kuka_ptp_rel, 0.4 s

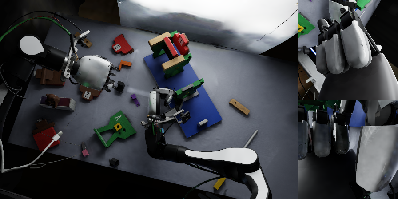R joints -41 -111 74 59 69 156, 439 -1 48, 47 -51 -72, -75 -67 -2, 15, tips 44 95 69, 47 53 74, 26 78 11, 41 75 -2, 54 74 -18. L joints -1 -40 81 120 -84 0, 402 284 202, -20 11 -97, -7 -99 -10, 83, tips 34 -124 78, 36 -14 82, 23 -72 15, 36 -75 1, 52 -72 -12. Camera 174 47 985, 24 6 -97, 25 -97 0

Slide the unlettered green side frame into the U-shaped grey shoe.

R: PTP_REL {A1 0.06, A2 0.22, A3 0.13, A4 -0.04, A5 -0.33, A6 0.09}
R: GRIP(0.0)
L: GRIP(80.7)
